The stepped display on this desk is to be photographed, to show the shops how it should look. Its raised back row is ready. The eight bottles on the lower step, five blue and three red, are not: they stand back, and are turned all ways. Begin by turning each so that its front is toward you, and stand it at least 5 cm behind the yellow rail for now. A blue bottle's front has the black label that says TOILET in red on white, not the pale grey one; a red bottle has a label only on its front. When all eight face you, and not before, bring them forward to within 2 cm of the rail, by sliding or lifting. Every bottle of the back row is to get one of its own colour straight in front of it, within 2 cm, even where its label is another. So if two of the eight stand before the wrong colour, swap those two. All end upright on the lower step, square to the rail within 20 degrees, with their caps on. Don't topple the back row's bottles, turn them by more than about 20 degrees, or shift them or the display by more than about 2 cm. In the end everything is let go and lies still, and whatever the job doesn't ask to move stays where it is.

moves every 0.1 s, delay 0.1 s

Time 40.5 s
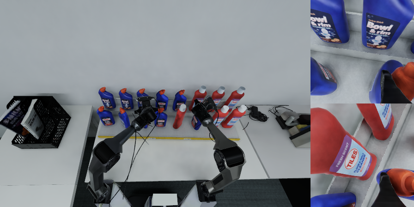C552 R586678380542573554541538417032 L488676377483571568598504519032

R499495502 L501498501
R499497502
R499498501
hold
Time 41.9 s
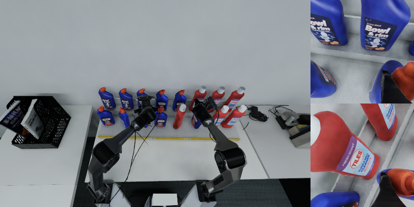C552 R585676380539572558544541420032 L489675377486570570599504516031

R496504502501466502490 L503503499500534498490
R495502503501461501490 L504502500501539499490
R494499505503461501490 L506500500503540498490
R493498505503464501490 L507500500502538497490
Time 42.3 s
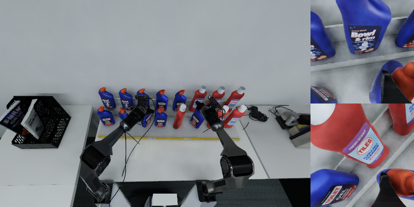C552 R585677380516573567568541439032 L488675377511570570598503481031

R493498505503466502490 L507500499501536497490
R492496506504464503490 L510498499501538495490
R492495507505461503490 L512495498501542495490
R490494508505460504490 L513495498501543494490
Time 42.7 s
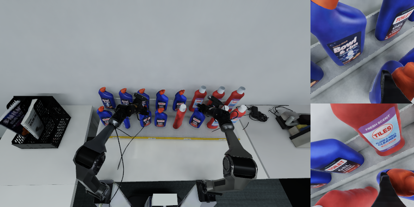C552 R584677380491573568585541467032 L488675377537570561584502446031

R489495507505460505490 L514494497501541494490
R490496505504469505490 L513495496500531493490
R491497504503478506490 L512496494499522493490
R490503503501489506490 L508504496498511494490
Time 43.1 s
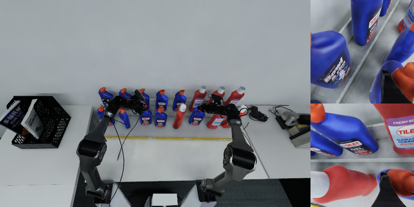C552 R582675381461571559590541510032 L489674378561569539551504414031

R490509502500496506490 L506511498497504494490
R491512501500500507490 L505515499496500494490
R491516501499501507490 L505519499495499494490
R492518501497500507490 L504524497493499495504
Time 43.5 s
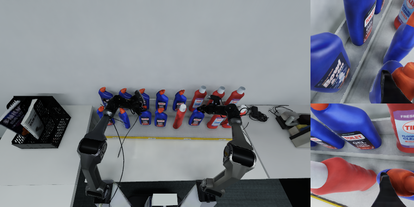C552 R581678380457572555590541516032 L488677378563569536545506411031

R494519501496500507490 L504527496491500496500
R494517501496500507535 L505523496491500496535
R494517500496500506535 L505521495491500496535
R497511496496500506529 L501516492491499497523
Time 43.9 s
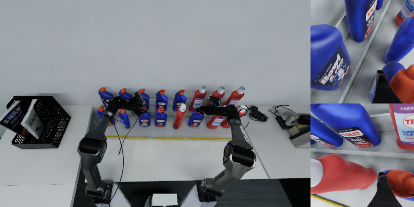C552 R581680380457572555590541516047 L488680379563569536545505411051

R500505491496500505509 L496511490492499497505
R496492482498503502500 L482503486491485497500
R494480475499507499500 L470497482490473497500
R480478475500512496500 L458498481489454496500
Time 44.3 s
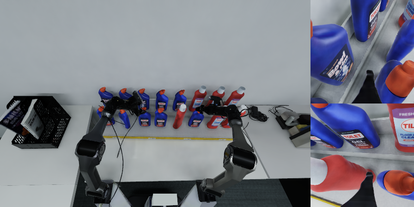C552 R582675378460571558591538516065 L484675377560568542552507415065

R467482479501515494500 L452502483489445496500
R471498488498511498500 L465511487490457496500
R467505493498512496506 L472518489491460496500
R461509496497513494506 L473523489490459496500
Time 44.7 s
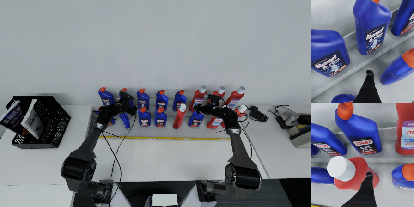C552 R574663372476569568596527507067 L469667374532567567588506453065

R451509497496516491500 L472526488490454495500
R468513498495512494500 L477526491491463496500
R469513500496514492500 L475528491491459497500
R470517501493515490500 L476530490490456497500
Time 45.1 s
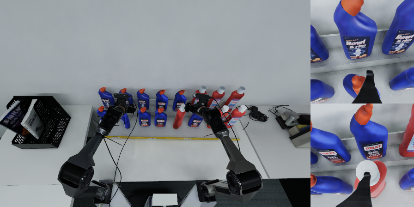C552 R561658371492568573598517495071 L461664373503565576600502494065

R465519502492518487500 L475529490490451497500
R476523502491517487500 L479527492492460499500
R486525500490514488500 L484528492492470500500
R494528499490509492500 L491529492491482501500
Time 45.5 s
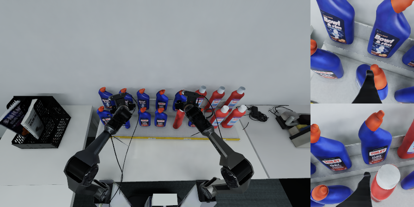C552 R551655372510566574598507481071 L454663372474566571593497537065

R499529498490506495500 L496529493491490502500
R500530498491503497500 L499530493490495502500
R499530498491502498500 L500530493490496502500
R498530498491502498500 L500530493490497502500
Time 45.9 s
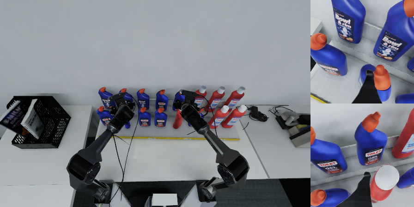C552 R551654372516566573597503476071 L453663371468565569589496545065

R498530498491502498500 L500531493490497502500
R499527498492502498500 L500526494492498502500
R499519497494501499500 L500520494494498501500
R499510497496500500500 L500512496496499500500
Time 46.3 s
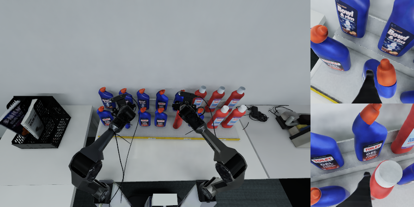C552 R551660372519570569597499475071 L453668370466569564588500547065

R499504498 L500505498
hold
hold
hold
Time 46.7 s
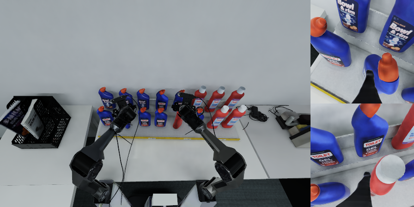C552 R550662372518572567597500474071 L453670370466570562588500548065

hold
R504505507501502499500 L493503506501497502500
R508510514502503498500 L487506512502493502500
R508518519502505499500 L486513517502489502496
R508521523503507499500 L485517520503487501500
R507518520503506500489 L488514518503488500488
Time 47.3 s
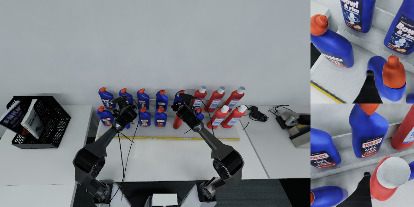C552 R551667375521572566596498471071 L451675372460570559585503553063

R505513516503505500489 L490509515503491500490
R504505511503503500460 L493501510503494500460
R503500507503502500460 L495495507503497500460
R503497505502501500460 L497492505503498500461
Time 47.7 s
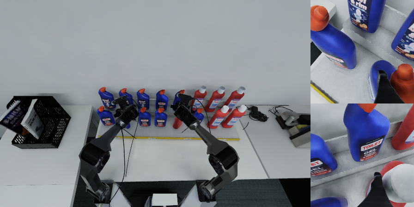C552 R552672378525571565594498467047 L449680375455570556580503560039

R503496505502500500461 L497492504503499500471
R503496505502500500461 L497492504503499500471
R503497505502500500461 L497492504503499500471
R501487502 L500485502502500499490
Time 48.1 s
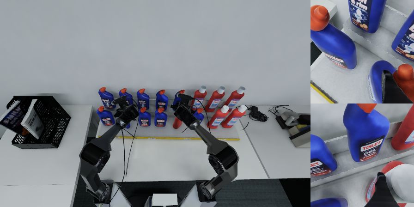C552 R552672378525571566594498466040 L449680376455570555580503561030

R499478500501500501490 L503478501
R498479499 L503479500
R499480499 L503481500503501499490
R499481499504499501490 L502482502504502499490
